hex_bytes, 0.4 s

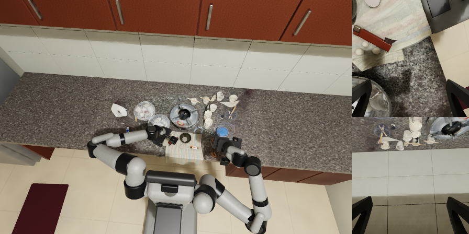R 265 893 406, 6 61 79, -99 -4 10, 89. L -73 1158 506, 8 100 -4, -49 1 -87, 89. Camera 1298, 1 86 51, 100 -1 0

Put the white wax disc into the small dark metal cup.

80080080080080080001EB1855F80B7A1797D5F021
